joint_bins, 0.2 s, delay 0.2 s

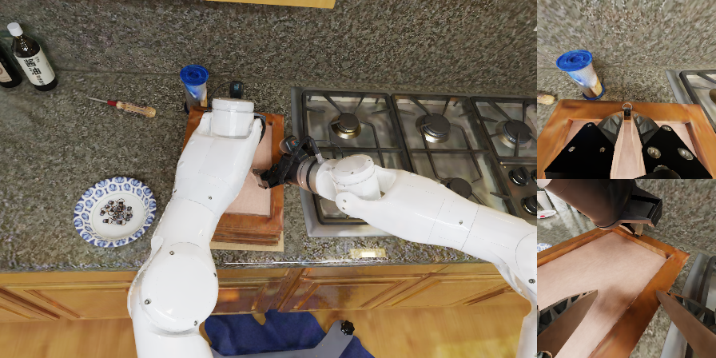R joints 21 -70 -29 -81 126 21 -18, 639 72 127, 63 44 -64, 58 -82 0, 85. L joints -13 -73 24 -41 -125 40 18, 788 145 127, 71 -9 -70, -12 -99 0, 10. Camera 151 199 878, 50 -14 -86, -10 -99 11

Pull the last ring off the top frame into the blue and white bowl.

128 129 128 127 127 126 128 253 115 148 126 102 122 132 139 0
